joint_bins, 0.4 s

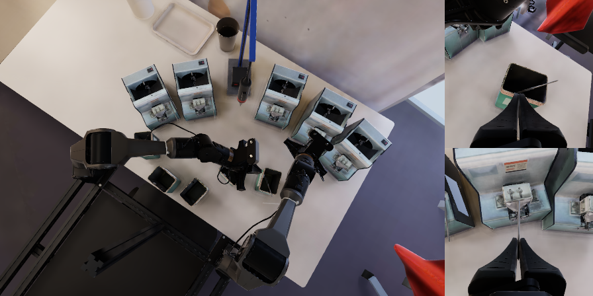R joints 3 105 -71 -10 28 17, 460 -313 126, 55 -9 -83, -15 -99 1, 2. L joints -53 118 -92 -46 25 36, 297 -202 164, 21 -76 -62, -84 -46 27, 0. Camera 171 -138 989, 15 9 -98, 55 -84 1

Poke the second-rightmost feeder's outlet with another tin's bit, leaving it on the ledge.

107 126 149 153 94 85 0 128 128 128 128 128 128 0
